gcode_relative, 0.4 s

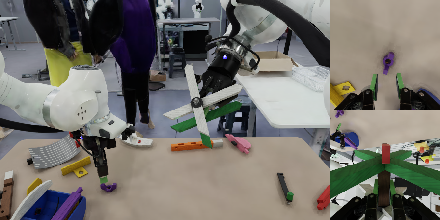R 483 -99 288, -57 49 -66, -51 -84 -19, 21. L 496 191 60, 0 -1 -100, -92 -39 0, 36. Camera -90 -28 567, 90 3 -44, 3 -100 -2

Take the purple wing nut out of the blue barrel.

T1 G91 G1 X0.0 Y0.0 Z0.0 A0.0 B0.0 C0.0 S0.0
T2 G91 G1 X0.7 Y-3.2 Z6.8 A-0.1 B0.2 C15.6 S45.5
